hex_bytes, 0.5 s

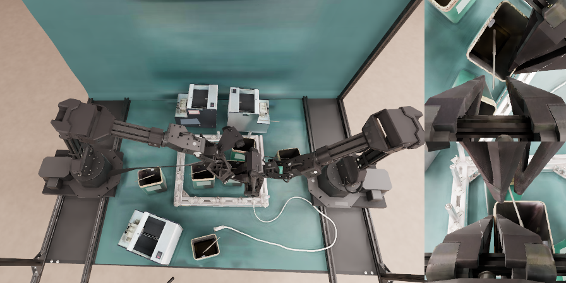R 75 856 288, -85 53 6, 7 -1 100, 2. L 45 836 308, 38 93 1, 53 -20 -83, 24. Camera 979, 1 89 45, 100 -1 0

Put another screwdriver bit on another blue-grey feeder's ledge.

7FC8017FF800800800FFF8057F98028008017EDFFF
